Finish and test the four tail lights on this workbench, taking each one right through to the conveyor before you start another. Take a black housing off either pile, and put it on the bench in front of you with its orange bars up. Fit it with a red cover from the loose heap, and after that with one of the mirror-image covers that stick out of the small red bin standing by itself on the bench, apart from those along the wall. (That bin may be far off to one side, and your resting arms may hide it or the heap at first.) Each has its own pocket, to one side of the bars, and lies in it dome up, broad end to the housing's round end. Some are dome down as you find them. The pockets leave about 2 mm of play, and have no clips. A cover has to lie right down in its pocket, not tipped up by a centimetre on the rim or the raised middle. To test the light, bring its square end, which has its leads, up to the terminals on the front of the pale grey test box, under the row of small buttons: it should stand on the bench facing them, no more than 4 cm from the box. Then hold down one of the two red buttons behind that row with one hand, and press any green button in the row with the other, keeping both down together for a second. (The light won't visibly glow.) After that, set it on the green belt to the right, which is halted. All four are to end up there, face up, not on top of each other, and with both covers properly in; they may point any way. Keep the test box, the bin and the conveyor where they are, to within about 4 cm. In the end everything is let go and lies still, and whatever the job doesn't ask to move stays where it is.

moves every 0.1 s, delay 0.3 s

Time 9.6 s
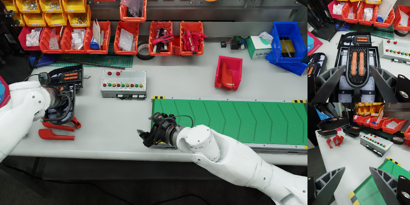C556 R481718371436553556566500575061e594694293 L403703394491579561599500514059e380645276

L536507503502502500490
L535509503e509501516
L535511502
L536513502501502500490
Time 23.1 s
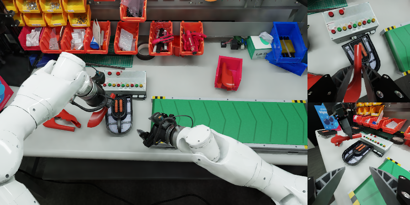C556 R481718371436553556566500575061e594694293 L446717391520595523592490461019e409629301

L511503507500490501490
L510503507501492501490
L513505508501489499490
L516506506500490499490
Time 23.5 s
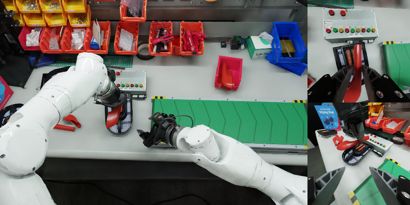C556 R481718371436553556566500575061e594694293 L457718395516595527598488485019e422624304

L508505504500494500490e482523510
L511506502500497497490
L509508502
L505509501500498499490
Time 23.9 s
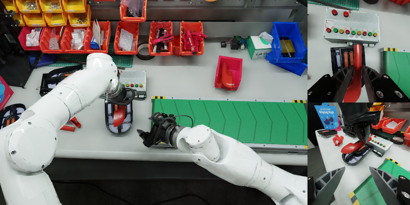C556 R481718371436553556566500575061e594694293 L460720397511595530599489498019e425625306

L503509501e491515506
L504508500e489517506
L506509499499499499490
L506508500499498499490
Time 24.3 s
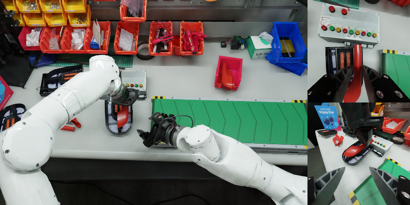C556 R481718371436553556566500575061e594694293 L462723398511595530599488501019e421630308

L503504501e495510503
Le494508502
hold
hold
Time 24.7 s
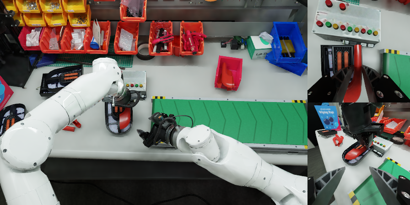C556 R481718371436553556566500575061e594694293 L463726398511595530599488503019e420634310

hold
L500503500
L500505499
L500507499
L500508499e491515503
